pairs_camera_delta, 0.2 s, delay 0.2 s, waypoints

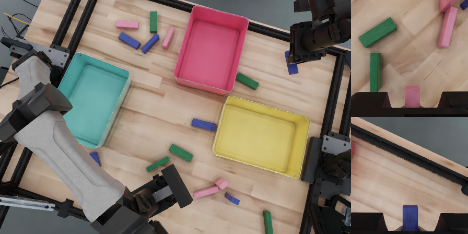R 356 -166 681, -3 -11 99, 99 -11 2, 20. L -71 223 627, 29 4 96, 49 85 -19, 21. Camera 710, 0 -17 -99

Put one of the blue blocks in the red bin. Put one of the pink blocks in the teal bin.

R: position x=-65 y=-32 z=-43 rotation rx=+2.0 ry=-3.0 rz=-11.7 grip=-20 | L: position x=-53 y=-36 z=-52 rotation rx=-1.1 ry=+2.2 rz=+13.3 grip=-21
